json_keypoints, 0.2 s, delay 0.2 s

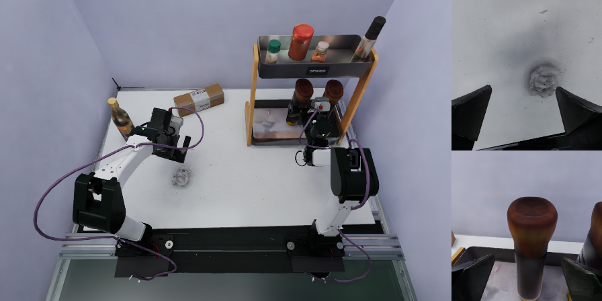R 509 -291 181, 99 8 13, 8 -100 1, 94. L 317 227 105, 44 -12 -89, -29 -96 -1, 95. Camera -161 19 949, 51 0 -86, 0 -100 0
{"right": {"points": [390.4, -301.0, 165.7, 504.2, -234.1, 180.9, 513.7, -347.9, 181.5]}, "left": {"points": [264.5, 241.5, 211.4, 300.6, 171.8, 104.1, 333.3, 281.7, 104.9]}}

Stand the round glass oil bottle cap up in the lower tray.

{"right": {"points": [334.2, -315.1, 172.7, 425.0, -217.8, 170.2, 466.9, -325.1, 169.6]}, "left": {"points": [267.0, 284.5, 195.6, 322.1, 207.9, 101.9, 354.7, 318.1, 101.4]}}
